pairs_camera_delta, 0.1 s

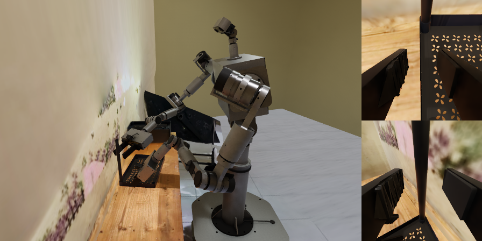R -288 159 1046, -53 54 -66, -83 -18 52, 51. L -221 295 1064, -62 70 35, 12 -35 93, 39. Base. Head 0 57. Camera 677, 0 -94 -34

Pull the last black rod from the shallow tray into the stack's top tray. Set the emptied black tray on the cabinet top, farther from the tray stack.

R: position x=-4 y=+11 z=-4 rotation rx=+0.1 ry=+0.0 rz=+0.2 grip=-13 | L: position x=-3 y=+6 z=-1 rotation rx=-0.7 ry=-1.1 rz=+0.2 grip=-9 | base forward=+0 left=+0 turn_left=+0.0 | head pan=+0.0 tilt=-0.1
